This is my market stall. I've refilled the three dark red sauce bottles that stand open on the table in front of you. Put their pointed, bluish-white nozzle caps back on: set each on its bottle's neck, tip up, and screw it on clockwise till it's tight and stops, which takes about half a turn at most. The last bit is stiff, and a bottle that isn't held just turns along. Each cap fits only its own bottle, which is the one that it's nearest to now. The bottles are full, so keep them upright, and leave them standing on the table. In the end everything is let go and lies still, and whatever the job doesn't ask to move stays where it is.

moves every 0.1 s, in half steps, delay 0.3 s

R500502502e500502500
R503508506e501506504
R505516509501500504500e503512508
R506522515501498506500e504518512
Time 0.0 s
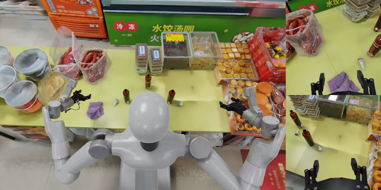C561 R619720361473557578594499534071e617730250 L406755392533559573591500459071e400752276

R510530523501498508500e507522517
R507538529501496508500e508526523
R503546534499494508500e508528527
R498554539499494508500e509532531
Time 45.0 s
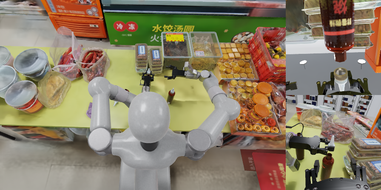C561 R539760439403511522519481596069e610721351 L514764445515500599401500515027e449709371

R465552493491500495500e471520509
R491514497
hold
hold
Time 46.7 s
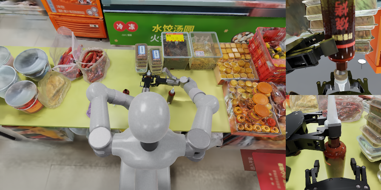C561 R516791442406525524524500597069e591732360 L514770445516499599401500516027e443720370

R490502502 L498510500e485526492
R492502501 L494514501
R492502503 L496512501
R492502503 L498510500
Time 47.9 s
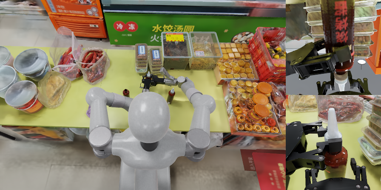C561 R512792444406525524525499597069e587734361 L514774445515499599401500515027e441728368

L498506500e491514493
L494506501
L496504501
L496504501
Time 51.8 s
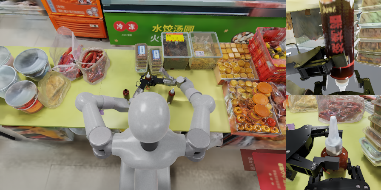C561 R510792443406524524525500597049e586734361 L514777445543500590410500543057e426730362

L506496501479478507500
L506492499479478507500
L506492499479478505500
L506492499478478503500
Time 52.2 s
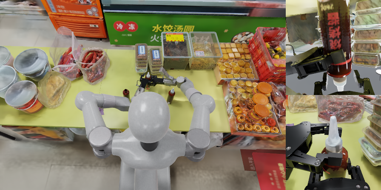C561 R510792444406524524525500597049e586734361 L513777446531513594405500532057e428728364

L506492499476478504500
L506492499476478502500
L504492501478478501500
L502494502478478501500
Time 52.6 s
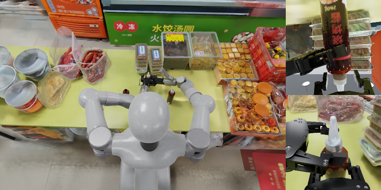C561 R510792444406524524525500597049e586734361 L512778445516528595401499517057e433725366

L502492502478476499500
L502492502477476497500
L504494501477478497500e544470511
L502496502477476495500e546464511
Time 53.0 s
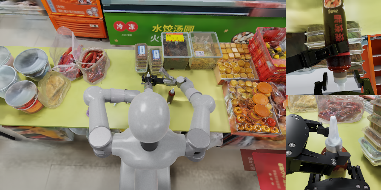C561 R510792444406524524525500597049e586734361 L512777445500545589400499500057e440723369

L501490506479476497500
L501494504479476495500
L502494502479478493500
L499490504479478493500
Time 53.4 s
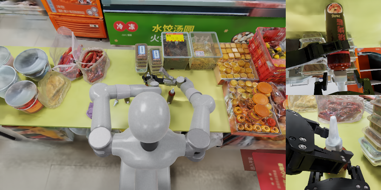C561 R510792444406524524525500597049e586734361 L512778444486560578402500482057e449718371

L499494504479476493500e546456499
L499494504481476493500e548460497
L499490506491486497500
L497494507
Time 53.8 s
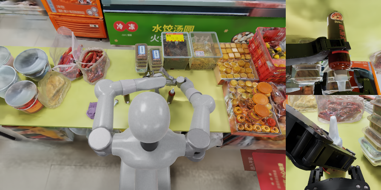C561 R510792444406524524525500597049e586734361 L512778444477575563406500466057e457712371

hold
hold
hold
hold
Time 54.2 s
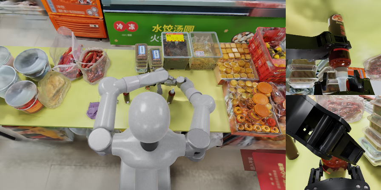C561 R510792444406524524525500597049e586734361 L512777444474579556409500458057e462707371

L500502500500500500460
L500502500500500500460
L500500500500500500464
L500500500500500500484
L500500500500500500484
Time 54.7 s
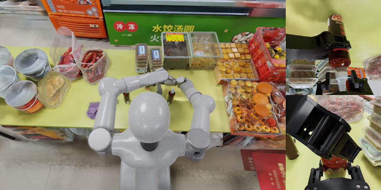C561 R510792444406524524525500597049e586734361 L512777444474579556409500458037e462707371

L500500500500500500484
hold
hold
hold
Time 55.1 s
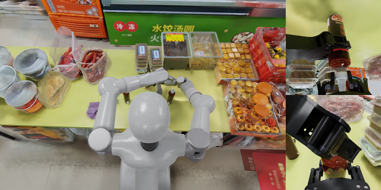C561 R510792444406524524525500597049e586734361 L512777444474579556409500458027e461707371

hold
L500504500500516500490
L502508500500532500490
L500506498498538500490
L500506498498538500490e455466497
L500506498498536500490e457464497
L497506496500536500490
L497506496500536500490
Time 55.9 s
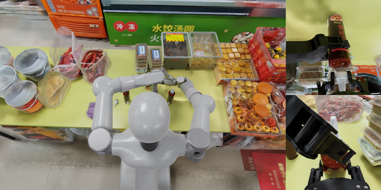C561 R511792444406525525526500597049e586734361 L513777445487578561402500478027e454705371

L497506496498538500490
L497506496498538500490
L497506496498536500490
L497506496498536500490
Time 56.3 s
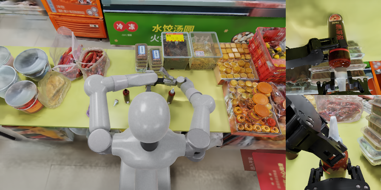C561 R511792444406525525526500597049e586734361 L513777445504578562400500505027e445700370

L499506496500536500490
L497506496500536500490
L500500500500500500490
L500500500500500500490
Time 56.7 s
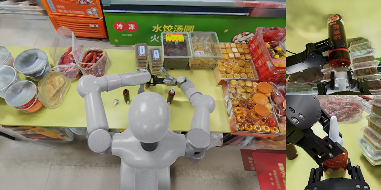C561 R511792444406524525526500597049e586734361 L514777445520578559405500533027e438698368

L504500499502510500490
hold
hold
hold
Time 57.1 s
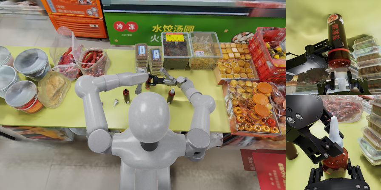C561 R511792444406524525526500597049e586734361 L514777445526578557409500541027e436697368

L497502496498518502490
L497504492496534503490
L497504494498538500490
L497504496498538500490
L498502498498522500490
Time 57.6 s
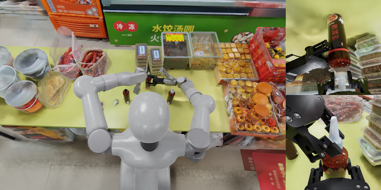C561 R511792444406524525525500597049e586734361 L514777445531578554413500550027e434697367

L498502498
hold
hold
hold
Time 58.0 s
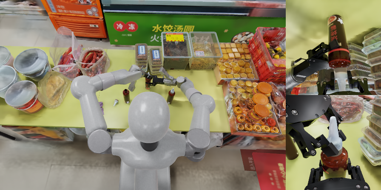C561 R511792444406524525525500597049e586734361 L514777444541579546425500567027e432696366

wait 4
R502500500500500500523 L498502498500500502540
R502500500500500500523 L500502498500500502540
R503500504500502500518 L500500502500500500536
R505500505500502500505 L503496504500500498516
R505500503 L501496504502498500505
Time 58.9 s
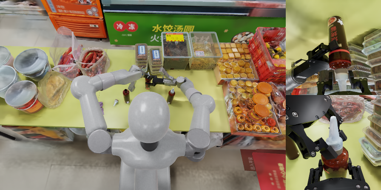C561 R510792443406524524525500597059e586734361 L514778444541579546426500567044e432696366

R503500504
L504498499
hold
hold
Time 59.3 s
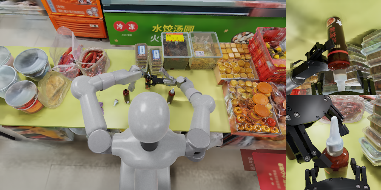C561 R510792444406524524525500597069e586734361 L513778444540579546425499566070e432696366

hold
R525472490502498498500 L486476490497498496500
R551444478503498493500 L472452478497498492500
R552444484505498491500 L472456488499496492500
R532460487507498493500 L483474495497496494500
R514474484505496493500 L489486494497496494500
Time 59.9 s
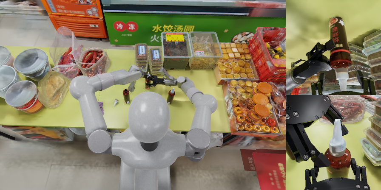C561 R512789442406525523524500597069e590731360 L512775442542579545425502566070e430695365

R516476485505496493500 L489484496499496494500
R516474487505498491500 L489484496499496494500
R516476485505498491500 L490482498497496494500
R512478488503498493500 L490486500497496496500
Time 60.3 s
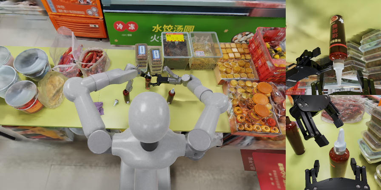C561 R518782439407529523522495597069e600721358 L509770440544578545423507564070e424692362

R510480488505496493500 L490488498499496494500
R509478482506494489500 L489488496497496492500
R509476482506496489500 L490486498497494492500
R509472482508496489500 L490486498497494492500
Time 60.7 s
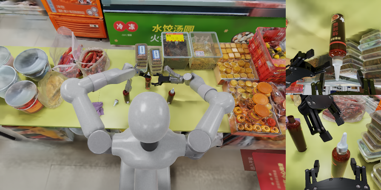C561 R521778436409534522520492598069e605715356 L507767440546577545422511562070e421692361

R509474480508496489500 L490486498497494492500
R507472483506496489500 L490486500497494492500
R505474481506494487500 L490484500499494492500
R503474481508494487500 L490484498499494492500
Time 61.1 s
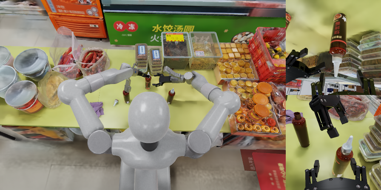C561 R522774432411540521516485598069e608709354 L506765439549575544421517558070e418692359

R503474481508496489500 L490486498497496492500
R503476483506496489500 L490486500497496492500
R501476482507496491500 L490488500497494494500
R499474482507496491500 L490488498497494494500
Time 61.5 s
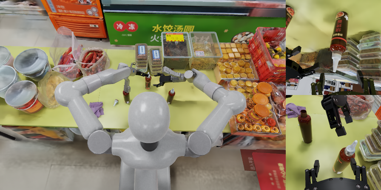C561 R523770428415548520511479597069e612702351 L504762438552573545420524555070e415692357

R499476480505496491500 L491488497499496492500
R499474482507496491500 L490488500499496492500
R499476480506496489500 L490488498497496494500
R499474480506496489500e513488482 L491488497497496494500
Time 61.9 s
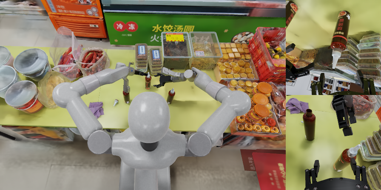C561 R523766425417552520507475597069e614697348 L502760438553572545419528551070e413693356

R497474480505496493500e514492484 L490486498497496494500
R495472483504498497500 L488486498497496494500
R495476483503498495500 L488486500499496494500
R495474481503496493500 L490486498499496494500
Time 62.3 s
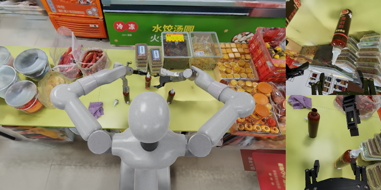C561 R522762421421558520503471596069e615693345 L501758437555570545419533549070e410693354

R495476481503496493500 L490486498497496494500
R496478485503498495500 L490486500497496494500
R496480485503498495500 L490488500499496496500
R498486490 L492492499
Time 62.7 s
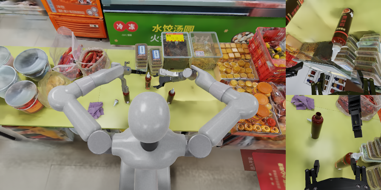C561 R521757417422560519500470595069e617691343 L499756437557568545419537546070e408693352

R486462474503498495500 L477474497497496494500
R477438455505496491500 L463454494494492489500
R479446469505496495500 L471464498499494492500
R493476491 L490488500
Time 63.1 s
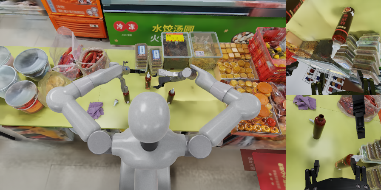C561 R520754414424562519498469595069e618688341 L497753436558567546419540543070e406693350

hold
hold
hold
hold
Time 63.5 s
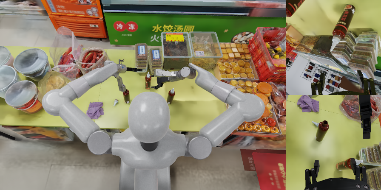C561 R517746409426564519496467594069e618684338 L493748436560565546420544540070e403692347

hold
L498500498498498498500e498500498
L495504495493496493500e495502495
L490508487488492486500e488504488
L485512482483488480500e481506481
L480514479478482473500e476508475
L476514477475478468500e473508468
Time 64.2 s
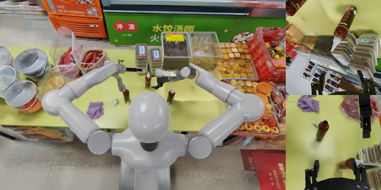C561 R517746409426564519496467594069e618684338 L492748435561565545421549537070e402693346

L468514477472474464500e470510462
L462514478468468461500e467514459
L456514480465464457500e469516454
L453514483465462455500e468516452
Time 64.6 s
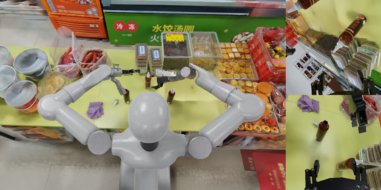C561 R517746409426564519496467594070e618684338 L489750431569558544430570517070e397695340

L446516488464458453500e470518450
L438520491464454453500e472520448
L434526492462454453500e474520447
L432530490463454455500e478522449
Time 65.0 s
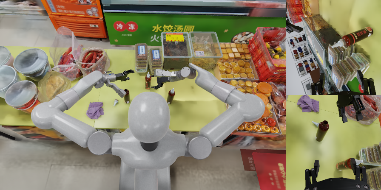C561 R517746409426564519496467594070e618684338 L480752427574546550457589482070e391698331

L431534488465454459500e480520448
L433538486465456459500e484520450
L439542483468460463500e487520455
L443544483471464468500e490518459
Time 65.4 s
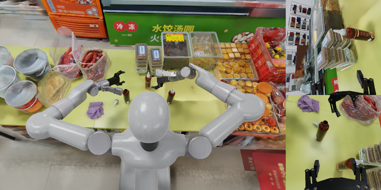C561 R517746409426564519496467594070e618684338 L467756426568536563500587450070e386702321

L453542481474468474500e492516465
L463534484479474479500e494512473
L475526486483482482500e497510480
L485516492490490489500e498506488
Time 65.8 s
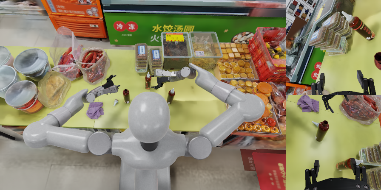C561 R517746409426564519496467594070e618684338 L455764423558535574537569438070e383705312

L493510495495496497500e499502496
hold
hold
hold
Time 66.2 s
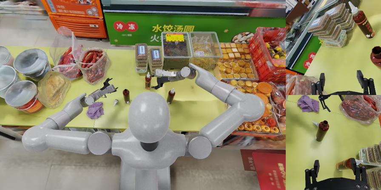C561 R517746409426564519496467594070e618684338 L450769421553537576550559437070e382707308

hold
L500506498497498496500e500500502
L501518496491492491500e501500506
L503536491483484482500e502502512
L504554485476478477500e503504518
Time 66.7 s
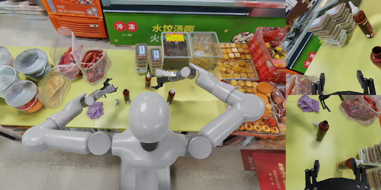C561 R517746409426564519496467594070e618684338 L450769421553537576551558437070e382707309

L501574478470472474500e503508522
L497592468465466473500e504510524
L495606456460464476500e504514524
L495612444456464479500e505516521
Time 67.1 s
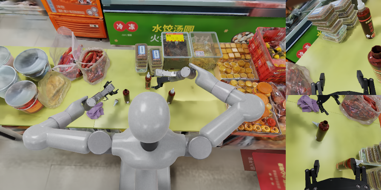C561 R517746409426564519496467594070e618684338 L449777419547540579567541439070e383708311

L494608436459468484500e505518519
L496596434464472487500e505516517
L497574444470478492500e504514514
L502544463483488497500e503510508
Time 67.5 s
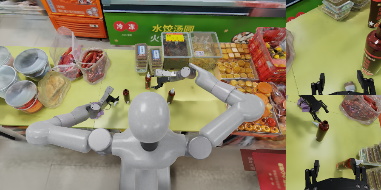C561 R517746409426564519496467594070e618684338 L447798410533556576587512453070e384710315

L504518485493496497500e501504504
L504504497
hold
hold
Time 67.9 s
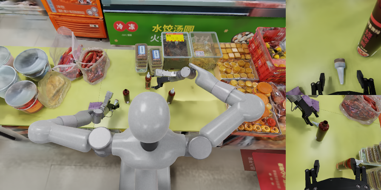C561 R517746409426564519496467594070e618684338 L446811400526567569593501464070e384713317

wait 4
L501504508500500500478
L504508512500500500478
L504512512500500502485
L504510512
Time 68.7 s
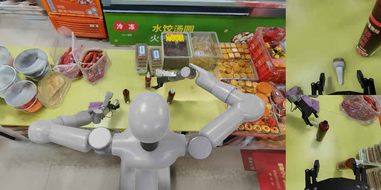C561 R517746409426564519496467594070e618684338 L446811401527567569593500464067e384713318

L504508510e500516500
L503508508e499516496
L499512504
L501510504
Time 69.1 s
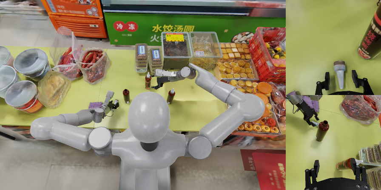C561 R517746409426564519496467594070e618684338 L447813403526567569593500464049e385714321

L503506506
L503506506
L503506508
L503506508
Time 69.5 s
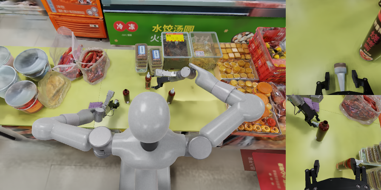C561 R517746409426564519496467594070e618684338 L447815404526567569593501464049e386716322

L503506508
L503506506
L503506506
L501508506
